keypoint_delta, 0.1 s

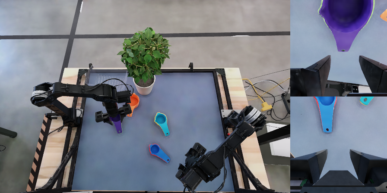R 183 919 76, -25 94 22, 59 -3 80, 46. L -163 920 270, 10 92 -38, 96 1 28, 46. Camera 1025, -1 91 42, 100 1 0

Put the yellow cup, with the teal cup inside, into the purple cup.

R500500500497500496503500503 L504500500505500502496500499
